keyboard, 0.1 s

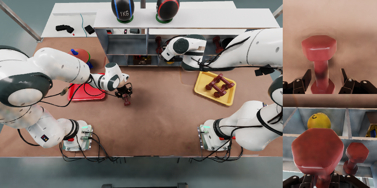R 217 658 630, 9 73 67, -100 9 3, 27. L -139 899 305, 18 95 -27, 95 -10 28, 62. Camera 935, -1 94 35, 100 1 0

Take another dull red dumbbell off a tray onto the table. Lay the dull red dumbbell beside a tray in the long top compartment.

R> f7 w18 x27
